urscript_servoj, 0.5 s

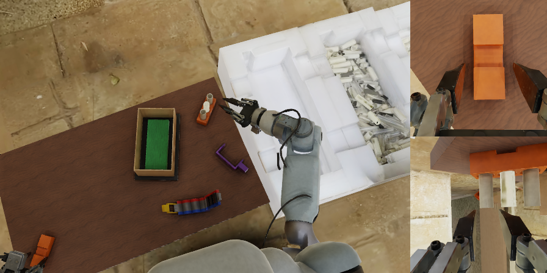R joints -59 88 55 85 161 8 65, 554 -206 253, 71 59 -38, -64 77 0, 25. L joints 138 -26 -68 -102 -40 14 30, 257 472 209, 42 -26 -87, -52 -85 0, 52. Camera 98 -5 1447, 29 -9 -95, -29 -96 0
servoj([-1.0263, 1.5353, 0.9533, 1.4803, 2.8029, 0.1399, 1.1401]) # right
rq_move(191) # right
servoj([2.4172, -0.4596, -1.1828, -1.7802, -0.6985, 0.2503, 0.5155]) # left
rq_move(124) # left

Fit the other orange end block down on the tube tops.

rq_move(194) # right
servoj([2.3670, -0.4173, -1.0957, -1.7528, -0.7245, 0.2307, 0.4694]) # left
rq_move(125) # left
